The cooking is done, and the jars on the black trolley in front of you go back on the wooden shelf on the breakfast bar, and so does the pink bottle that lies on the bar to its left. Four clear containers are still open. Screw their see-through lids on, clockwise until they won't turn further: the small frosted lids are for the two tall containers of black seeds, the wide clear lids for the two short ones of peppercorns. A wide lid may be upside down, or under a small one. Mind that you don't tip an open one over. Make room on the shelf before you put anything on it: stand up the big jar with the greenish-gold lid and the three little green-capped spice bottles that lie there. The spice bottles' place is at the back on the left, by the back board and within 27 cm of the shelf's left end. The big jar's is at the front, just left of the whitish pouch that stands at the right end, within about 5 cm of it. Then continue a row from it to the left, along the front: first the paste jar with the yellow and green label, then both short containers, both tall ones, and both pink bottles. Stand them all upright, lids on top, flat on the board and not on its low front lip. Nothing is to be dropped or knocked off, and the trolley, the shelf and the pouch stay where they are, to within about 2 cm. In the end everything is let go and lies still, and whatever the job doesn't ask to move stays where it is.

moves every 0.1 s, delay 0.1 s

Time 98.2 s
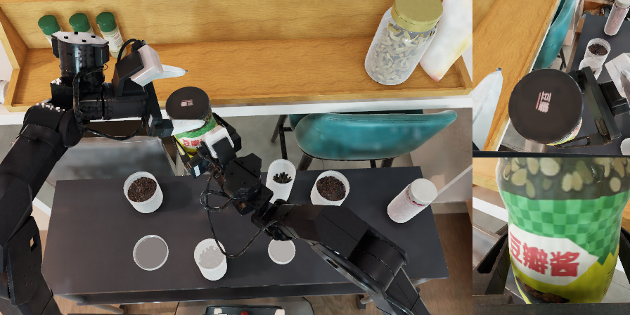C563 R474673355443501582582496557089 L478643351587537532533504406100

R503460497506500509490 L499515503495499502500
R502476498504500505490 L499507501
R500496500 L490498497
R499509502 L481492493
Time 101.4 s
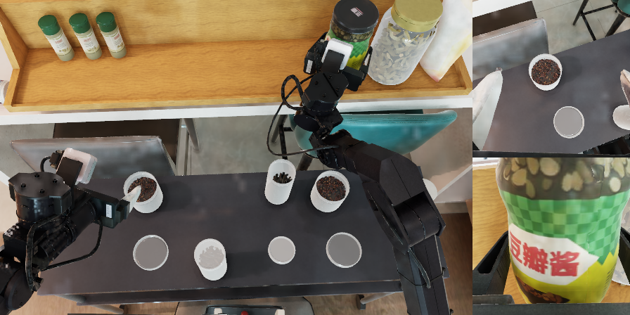C563 R553655394545490589589499455089 L440664322524558578595500470100

hold
hold
hold
hold
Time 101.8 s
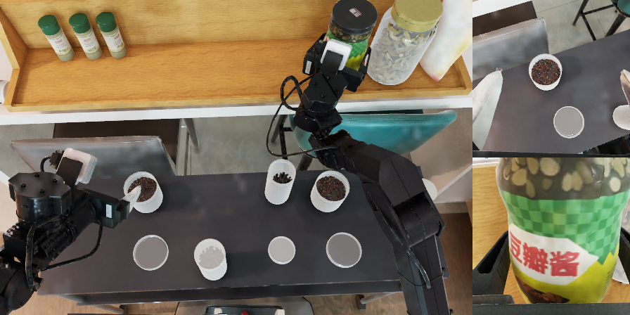C563 R552655394544490589590499455089 L440664322524558578595500470100

hold
R500506500
R500511500
R500514501
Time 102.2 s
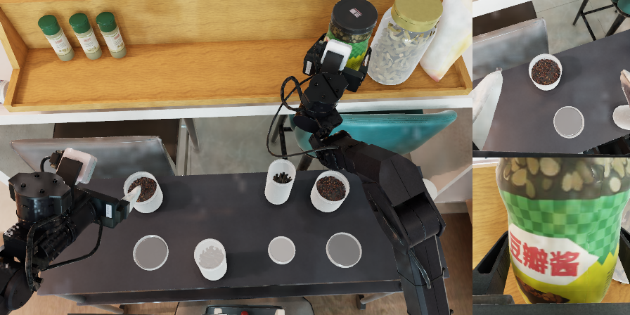C563 R552656394544490589590499456089 L440664322524558578595500470100

R500516501499499500490
R499517502
R500517502
R500511501
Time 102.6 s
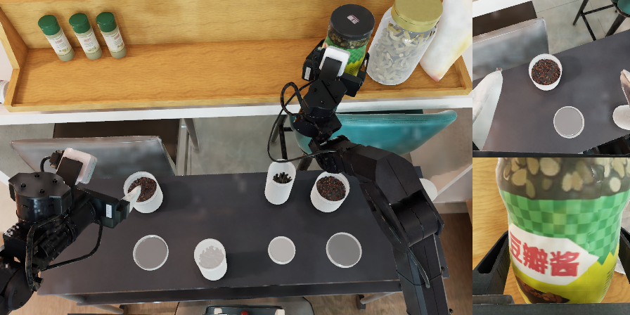C563 R552659393543490590590498456089 L440664322524558578595500470100

R500508501
R500508502499501500514
R500508502499501500513
R500508502499500500511
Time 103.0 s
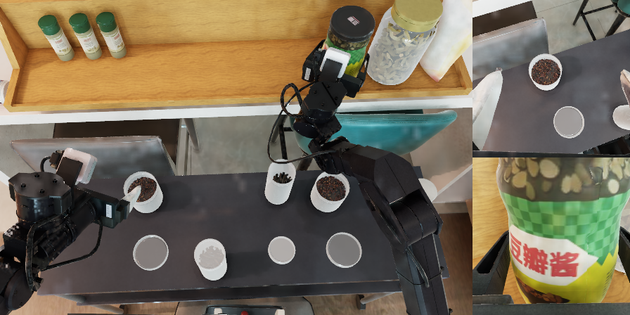C563 R552657393543488589590501456094 L440664322524558578595500470100

R499523504493500497500
R499527504493501497500
R499520503495501498500
R499511502497500499500
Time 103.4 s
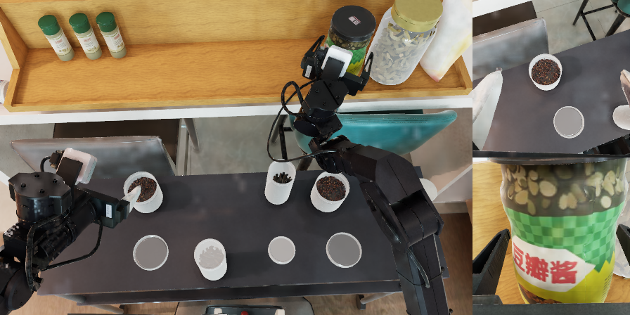C563 R552658393544489589590501456100 L440664322524558578595500470100

R500504501
hold
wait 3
R496501490
R492502481
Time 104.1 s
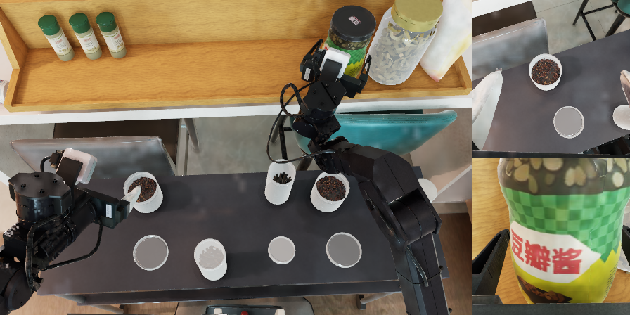C563 R552661393544490589590500456100 L440664322524558578595500470100

R487500475
R487496474
R487497472
R487499470
